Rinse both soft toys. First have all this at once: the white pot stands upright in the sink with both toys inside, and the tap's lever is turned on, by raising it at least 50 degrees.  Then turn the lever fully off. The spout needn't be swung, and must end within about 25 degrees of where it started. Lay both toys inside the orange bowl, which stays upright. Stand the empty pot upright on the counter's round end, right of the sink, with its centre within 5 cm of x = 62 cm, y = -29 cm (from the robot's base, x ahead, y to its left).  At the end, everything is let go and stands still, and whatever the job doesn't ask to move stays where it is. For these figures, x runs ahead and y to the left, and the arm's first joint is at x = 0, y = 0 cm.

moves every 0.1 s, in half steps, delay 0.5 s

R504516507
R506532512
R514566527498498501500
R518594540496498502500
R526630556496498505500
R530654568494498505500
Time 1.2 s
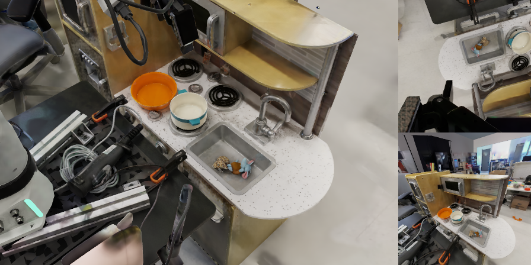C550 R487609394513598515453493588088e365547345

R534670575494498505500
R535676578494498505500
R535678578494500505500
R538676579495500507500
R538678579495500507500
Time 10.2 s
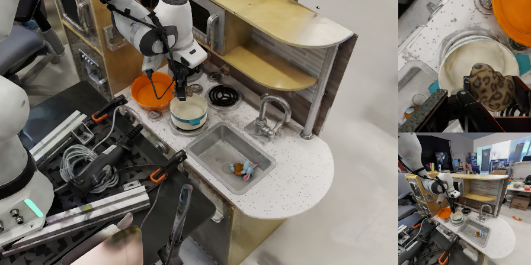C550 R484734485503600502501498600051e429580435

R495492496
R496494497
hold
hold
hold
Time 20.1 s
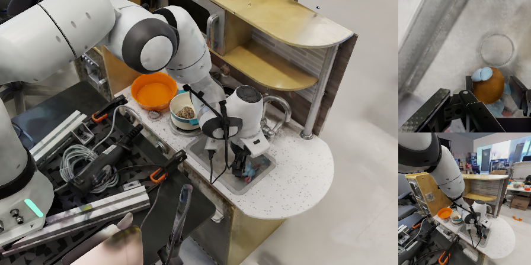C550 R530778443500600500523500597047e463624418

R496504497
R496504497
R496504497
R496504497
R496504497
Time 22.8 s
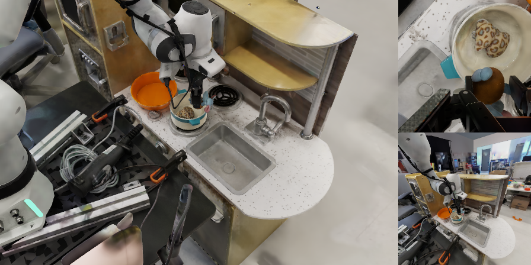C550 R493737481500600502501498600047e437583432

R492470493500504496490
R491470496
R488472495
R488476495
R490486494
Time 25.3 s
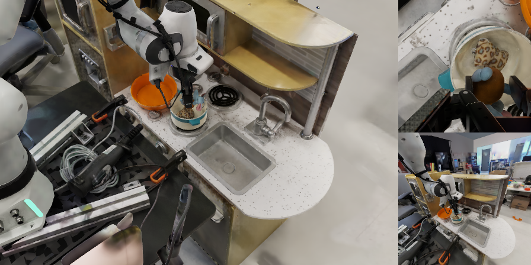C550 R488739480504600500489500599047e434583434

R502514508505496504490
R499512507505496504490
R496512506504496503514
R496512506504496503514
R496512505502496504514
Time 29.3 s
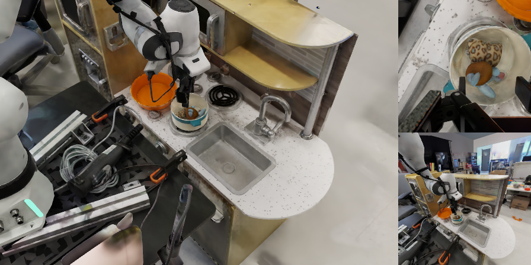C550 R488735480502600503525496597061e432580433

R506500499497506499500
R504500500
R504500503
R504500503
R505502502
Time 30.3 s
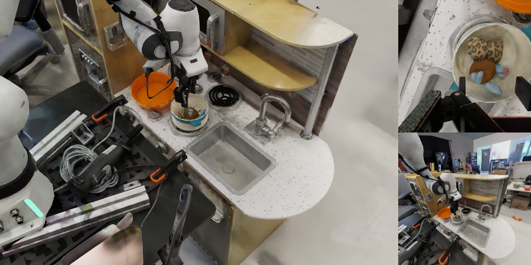C550 R488734479503600502535497594061e431580434

R502504499
R502504499
R495510487500500500489
R488516472499500503489
R480524456499500503478
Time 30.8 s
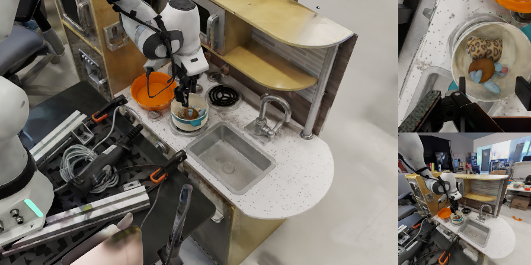C550 R489734480503600502534497594061e431580434

R474530444497500504486
R471536447499500503479
R475538455501498502489
R481546472504496500491
R487552484504496500500
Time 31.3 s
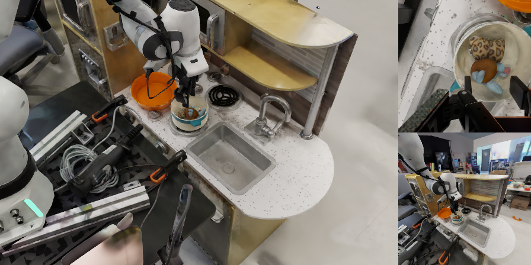C550 R488735478502600501535498594048e431580434

R495552494505496497500
R498550501505496497500
R502548508505496497500
R504544512508496498500
R505532511508496498500
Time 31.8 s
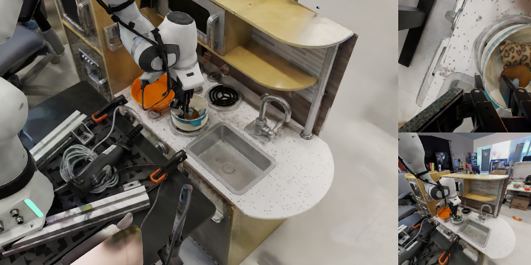C550 R484741469499600497536503593026e433582434

R505522511508498498500
R506514508506498499500
R505508509506498499500
R503506510506496499473
R502506508506496499473
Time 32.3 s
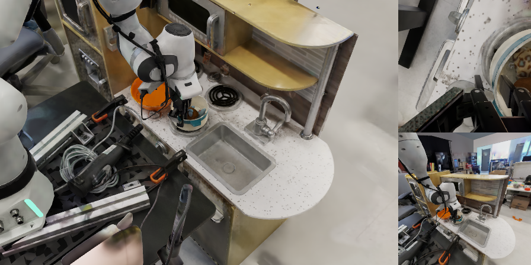C550 R483749468500600497536503593026e435587435

R501506506505496497476
R502506504504498498486
R500504500502498499495
R497506499500500500495
R496506497500500500495
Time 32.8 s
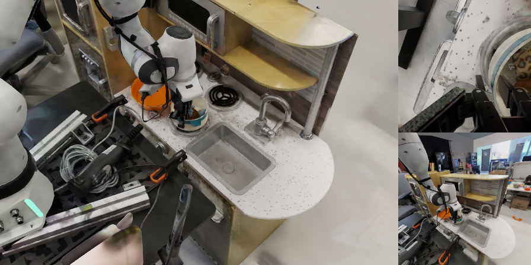C550 R484750468500600498536502593019e436589435

R496506497
R496506497
R495506496
R495506496
R495506496
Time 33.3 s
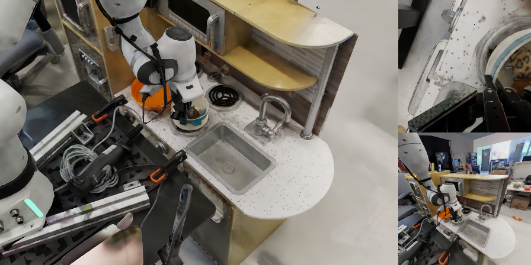C550 R484750469500600500535500594004e437589435

R495506496
R495506496
R495506496
R495506496
R495506496
R495484496
R495464496
R503440489
R512418483498496501496
R538420456498480501496
R562428432496464502496
R582446409496454505496
R595460396496450505496
R599468396496448505496
R595472405497446504496
R594474416498446505496
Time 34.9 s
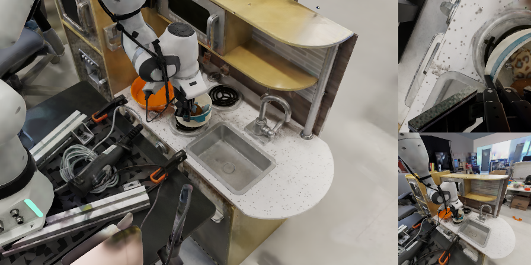C550 R488745468502600502530498595004e438586433

R594476425500446504496
R589494432500448504496
R585512437498448505496
R560544458497464504496
R540568477497478504496
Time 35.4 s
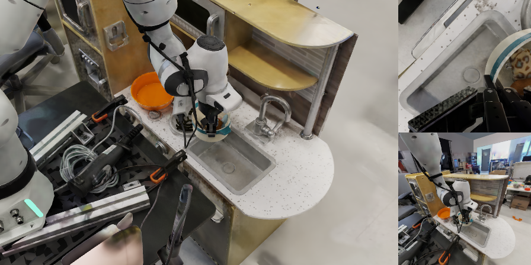C550 R508743449503600500498500600004e451584422

R518588495497488504496
R510596506498492501496
R510592511
R515586508
R519568506
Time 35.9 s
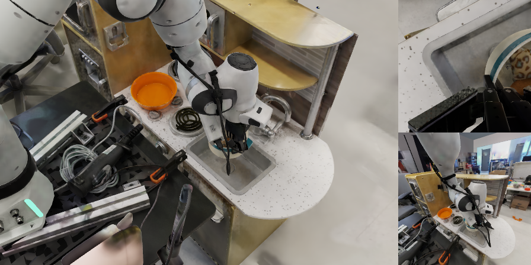C550 R524745435501600501470499595004e462588410

R521552505
R521536505
R521526505
R519512506
R516500505
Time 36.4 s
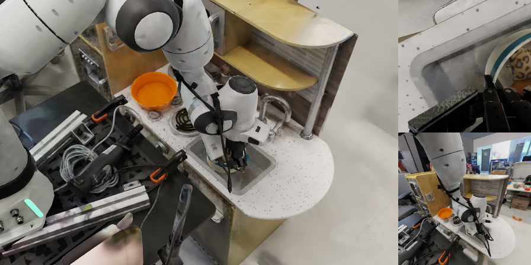C550 R523763434499600501467499594004e466603411

R513498504
R510498502
R510498502
R509498500
R507498501
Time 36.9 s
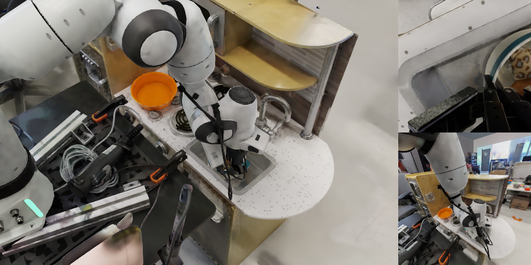C550 R524771435500600501467499594004e468611411

R505500497
R503500496
hold
hold
hold
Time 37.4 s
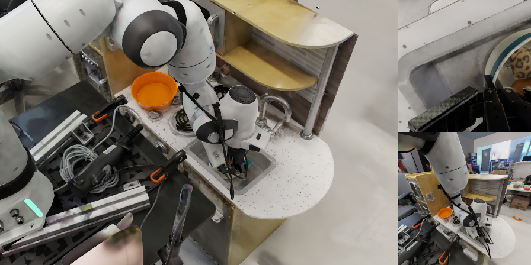C550 R525771435500600501466499594004e468611411

hold
hold
hold
R501500497498500501520
R501500497498500501520
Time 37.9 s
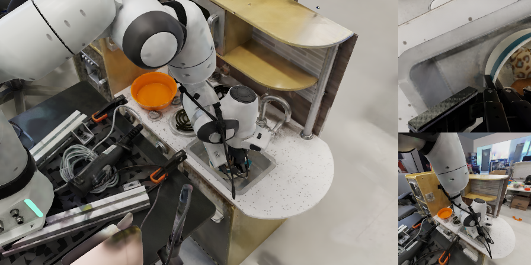C550 R526771435501600501465499594004e468611411

R499500498498500501519
R498498501498500501509
R497494504
R498494505
R497494504
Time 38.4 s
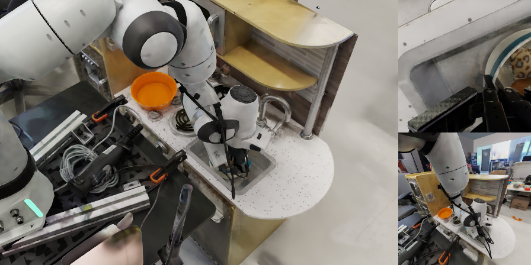C550 R526771435500600501466499594009e468612411

R496494502
R498496501
R497496499
R499496498
R499496498
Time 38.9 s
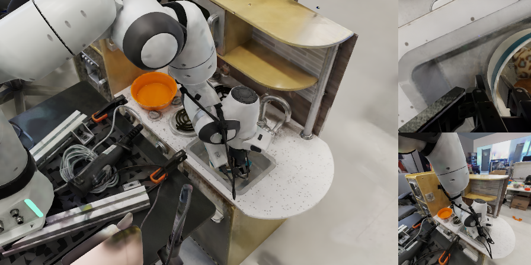C550 R526771435500600500467500594023e468612411

R499496498
R497496499
R498496501
R498478501
R498462501
R496434500
R492412497
R486398498
R482390500
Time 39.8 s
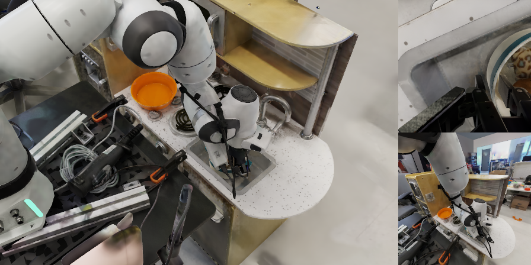C550 R526771435500600500466500594023e467611411

R475386513501500502506
R470382524500500500506
R467392528498500501509
R465400529
R470424520498500501505
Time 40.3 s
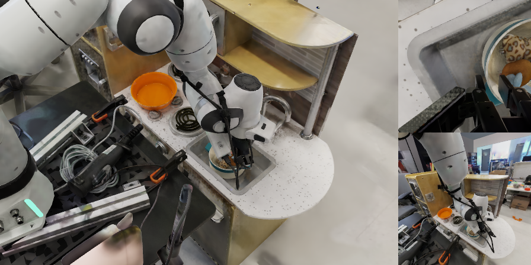C550 R528760436501600500467500594023e466602411

R477444512
R484468499
R490484494
R494494492
R495498494
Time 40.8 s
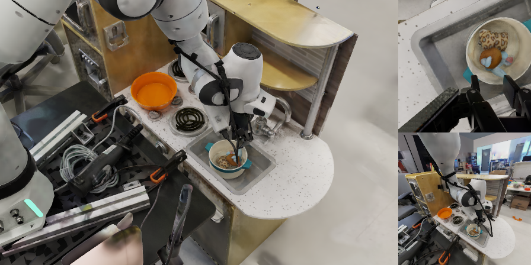C550 R525740443500600500467500594034e460587412

R495498496
R496498497
hold
hold
hold
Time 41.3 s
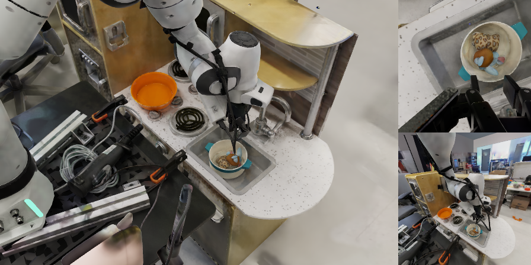C550 R523735444500600500467500594035e457582412

hold
hold
hold
hold
hold
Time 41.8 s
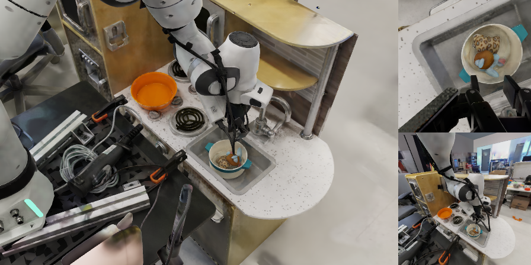C550 R522735443500600500467500594035e457581412

hold
R504502498e502502499
R505506497501498502500e505506497
R508510494502498504500e508512498
R511518490505498506500e514518497
R514526488508496512500e518528495
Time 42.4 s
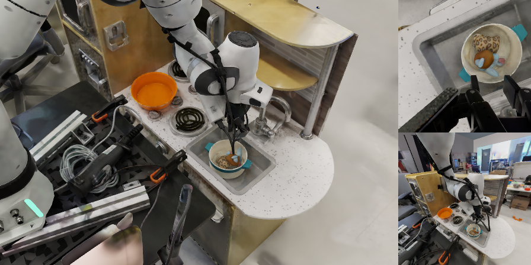C550 R522735443500600500467500594035e457581412

R516534487512496514500e526538494
R521544492515494517500e532548493
R525550496519494520500e537558490
R529554503523492520500e541566488
R530556511530492519500e543572487
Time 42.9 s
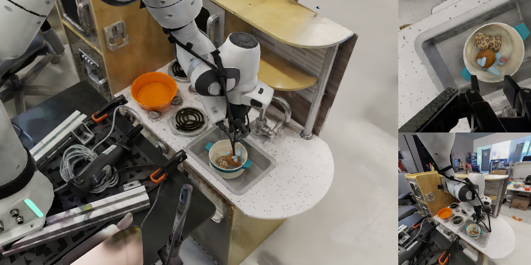C550 R523735442500600500467500594035e457581412

R533556521535490516500e542576485
R537556528540490513500e543580483
R541554537546488510500e542584481
R547550543550488506500e542586476
R553546551554488500500e541588475
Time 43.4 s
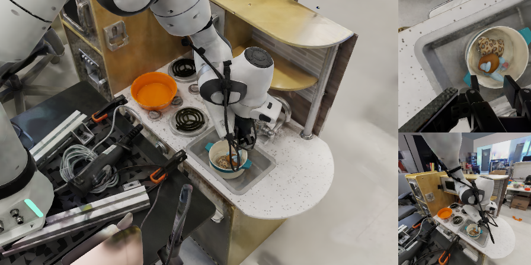C550 R525739438492599508465489593035e460586411

R560540557557488493500e538588474
R567534560558490486500e535590471
R574526561560490481500e532588470
R578520561559490475500e529588469
R583512557556492469500e527586469
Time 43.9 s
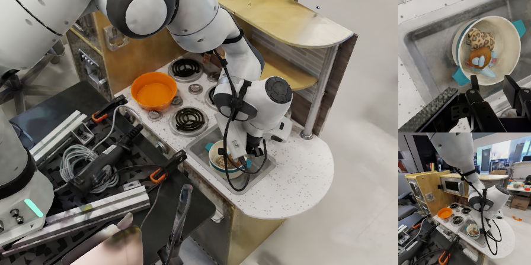C550 R529746441485594530461467586035e466595409

R587506552554494466500e524584468
R586502546552496465500e520580469
R583498541546498463500e518578469
R580496533540500464500e516572469
R574494530536500466500e513566473
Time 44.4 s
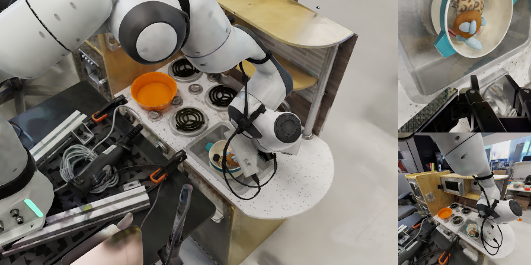C550 R539749449491582557453446570035e470606405

R565492525532500470500e510560475
R556494521528500475500e509554478
R543498514521502480500e506546481
R530502511515502486500e505538484
R522504509512500489500
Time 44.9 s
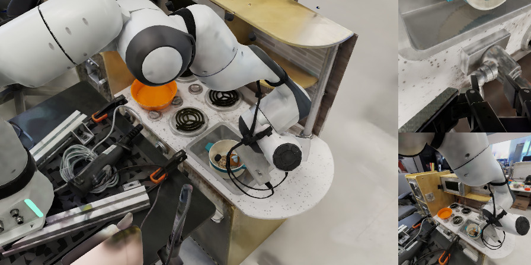C550 R551747455504566575440441555035e473614401

R518504509512500492500
R518504509511500495500
R515504508511502495500
R513504504509502495500
R509504504507502496500
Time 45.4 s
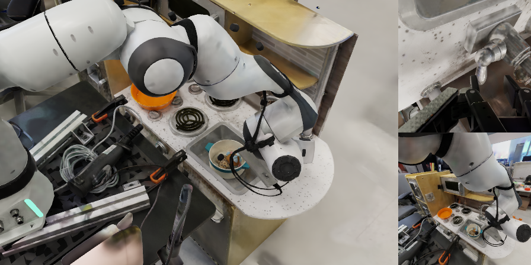C550 R557746457511558581434443550035e474618399

R506502504
R505498504
R502496504
R499496503
R496498502
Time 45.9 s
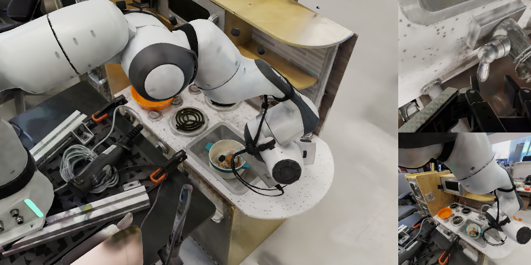C550 R559746458512555583433443548035e474620399

R496500500
R496500497
R496500497
R496500497
R496500497
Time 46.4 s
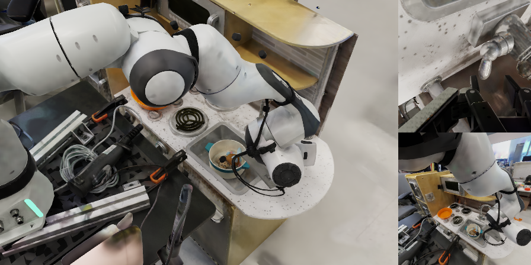C550 R560746458513553584433443547035e474622398

R496500497
R497508513
R500516527
R503526546
R507536557
R511540557
R516540553
R518538545
R522534538
R519526528
R514520520
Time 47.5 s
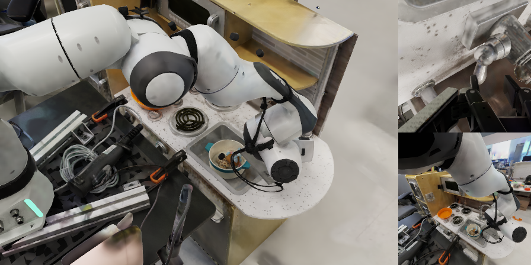C550 R559748464512552584432443546035e473625399

R512514514
R512510510
R511508508
R508508507
R505510506
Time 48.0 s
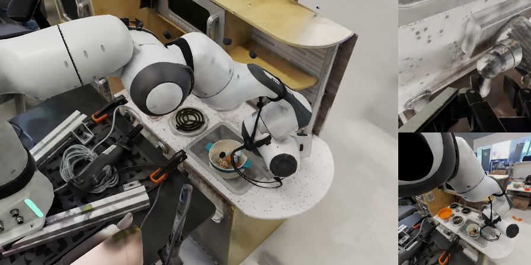C550 R560752470512553584432443546035e472632401

R502508504
R500506500
R499504498
R500502496
R500500496
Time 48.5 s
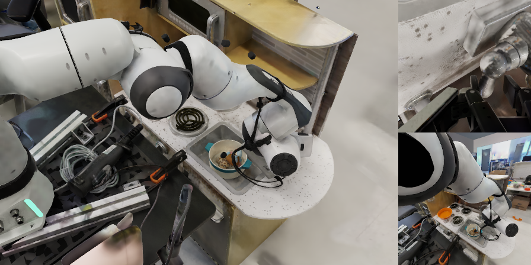C550 R561753471513553584433443547035e471635401

hold
hold
R496498500
R496498500
hold
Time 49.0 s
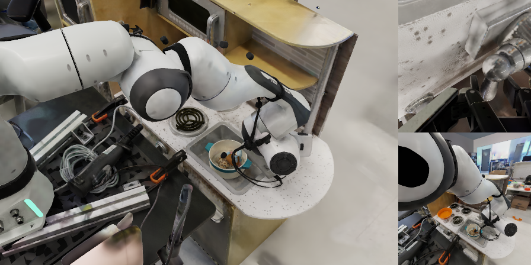C550 R562754472514553584433443547035e471636401

R497498499500498500489
R497498499500498500489
R498498501501500502485
R498498501501500502493
R498498501501500502484
R497498504503500501488
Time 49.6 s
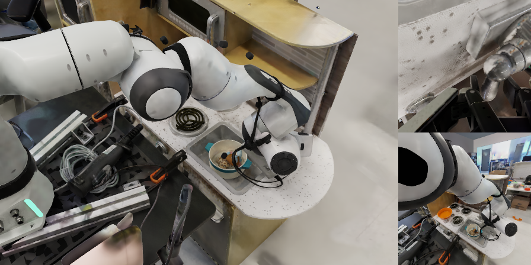C550 R562754471513554583433443547034e471636401

R497498504503500501481
R497498504503500501481
R496492502500492491481
R496486500500486482490
R494480496497480472490
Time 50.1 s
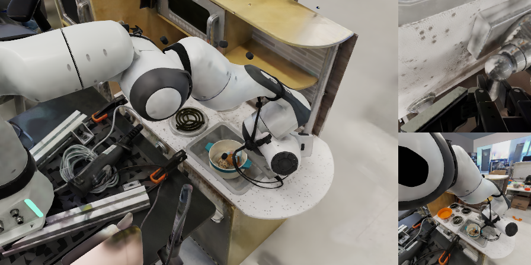C550 R562754471513554583433443548019e471636401

R493474495495476464490
R489470492495476460490
R487468488495474460490
R484468486495476460490
R481468485496476462490
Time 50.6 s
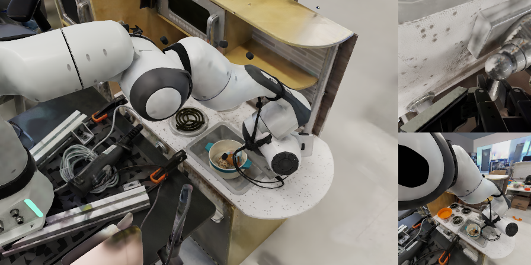C550 R562754471513554583431445546019e471636401

R479468481496478462490
R477470480496478462490
R475472477496478462490
R472474476496478462490
R472476476496478466490
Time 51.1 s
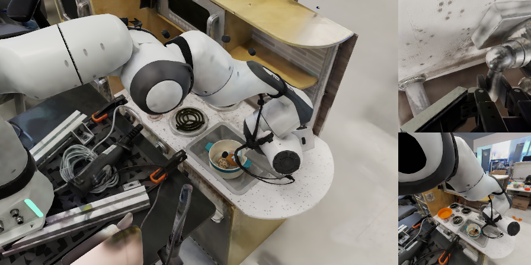C550 R561751470512554583416461537020e471632402

R472480476497480468490
R477482480499484476490
R478486484500490482490
R483488488501494488490
R484488490502494490490
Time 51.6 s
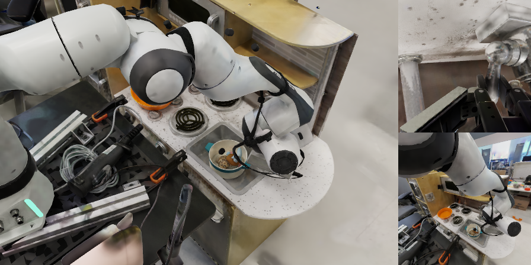C550 R559748467512554583406480527020e472626402

R485490492501496493490
R485490492501496493490
R487490493501496493490
R488492495
R492492497
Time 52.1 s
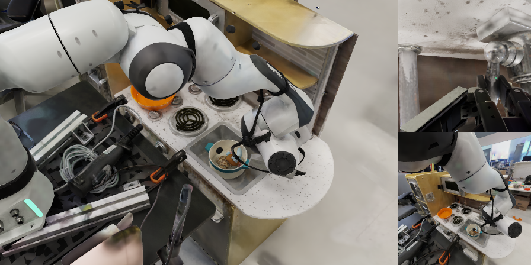C550 R558747466512554583403489522020e472622402

R494494501
R497494504
R498494505
R498494505
R498494505
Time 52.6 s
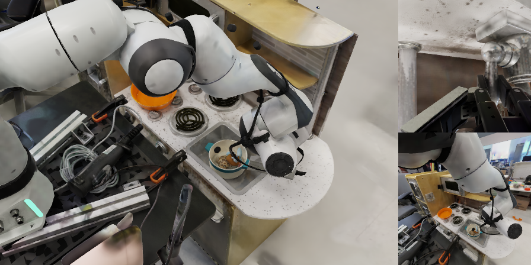C550 R557747464513554583402493520019e473620402

R499494507
R499494507
R499494507
R499494507
R499494507
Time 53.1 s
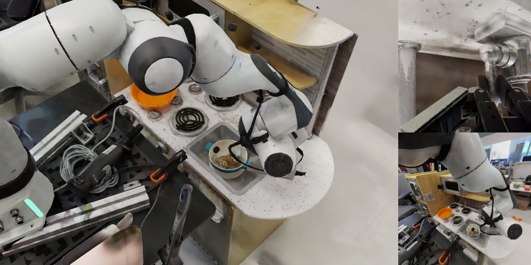C550 R556746464513554583402494519019e473620402

R504496512504506512490
R508498516506512520490
R514502522508518529490
R519506528507522537490
R523510533508524538490
R527516536508524538490
R530522536508524538490
R531528538507524539490
R531534538507526539490
R531538538507526539490
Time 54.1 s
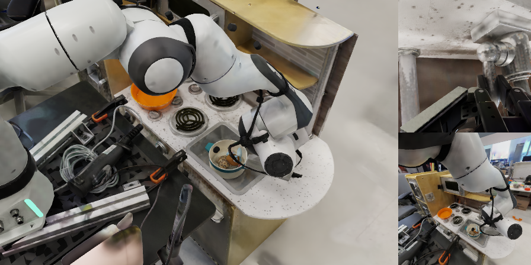C550 R556746464513554583405484525019e473620402

R530542536506524538490
R526544534506524533490
R524544530504522529490
R520544526503520528490
R519544524502520526490
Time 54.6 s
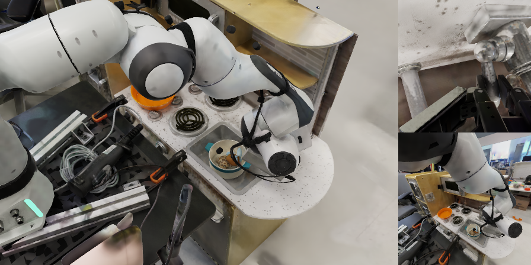C550 R558747466512554584414464535021e472623402

R517544520502518526490
R514546520502518526490
R514546518501518524490
R514546518501518524490
R513546516501518524490
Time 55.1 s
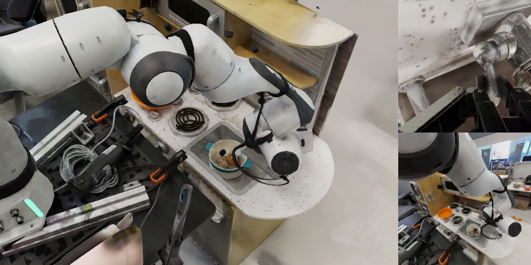C550 R560748468512553584424451542022e472627402

R512544514501516520490
R509542513501514515490
R508540512499512512490
R508540512499510512490
R508540512499510512490
